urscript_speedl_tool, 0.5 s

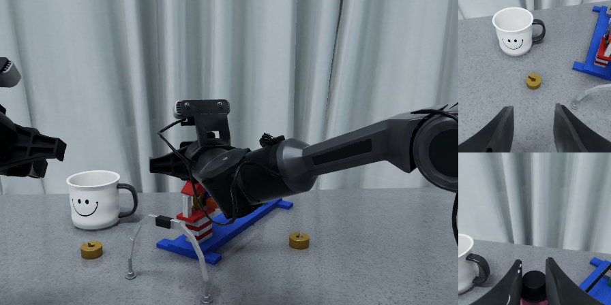R -52 204 738, -26 11 96, 97 2 26, 17. L -246 170 559, 12 57 81, 99 1 -16, 32. Camera 369, 0 27 96, 100 0 0

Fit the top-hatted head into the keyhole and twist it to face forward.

speedl(in_tool([-0.012, -0.003, 0.001, 0.00, 0.00, 0.00]), a=5) # right
rq_move(250) # right
speedl(in_tool([0.000, 0.000, 0.000, 0.00, 0.00, 0.00]), a=5) # left
rq_move(174) # left
